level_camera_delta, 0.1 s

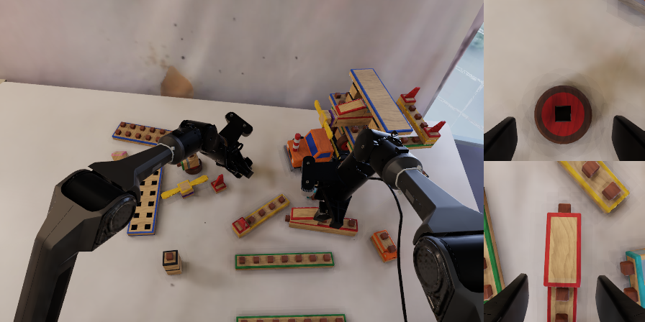R 176 642 363, -26 97 2, 15 2 99, 49. L -11 683 525, 35 86 36, 68 3 -73, 73. Camera 733, 0 79 61, 100 0 0

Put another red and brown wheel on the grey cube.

R500500500500500500501 L504511505498499499501
